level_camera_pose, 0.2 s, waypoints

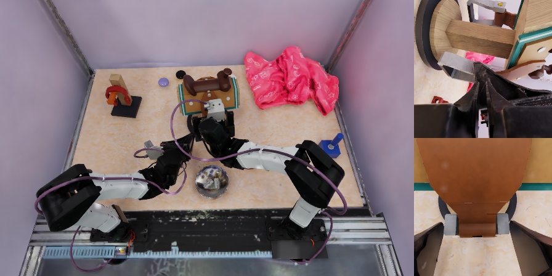R -6 821 515, -14 38 91, 99 -1 16, 89. L -84 810 459, 14 25 96, -4 -97 26, 6. Camera 951, -3 87 49, 100 3 0
R499705379486538591599499516089 L479703365514525596496403526006

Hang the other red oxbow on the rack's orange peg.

R501700369486537592599500516090 L479703365513525596495403526007
